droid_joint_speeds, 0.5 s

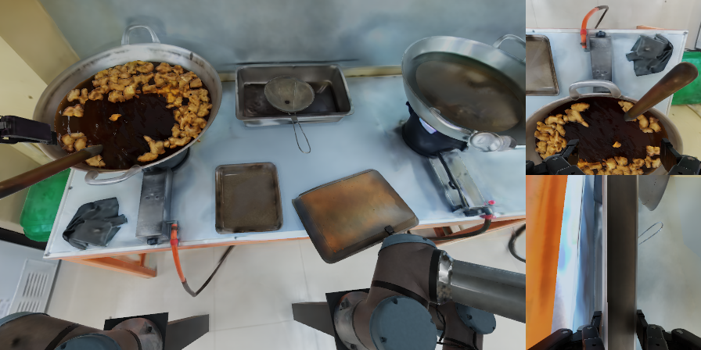R joints -33 -40 146 -106 -49 -89, 248 -492 60, 97 26 0, 0 0 100, 40. L joints 72 -127 113 -102 -82 -15, 370 365 503, 46 0 -89, 0 100 0, 88. Camera 80 -6 856, 47 -9 -88, -10 -99 5

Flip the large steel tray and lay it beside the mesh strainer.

[0.04, -0.24, 0.05, 0.17, 0.04, 0.02, 0.98, 0.00, 0.00, 0.00, 0.00, 0.00, 0.00, 0.00]
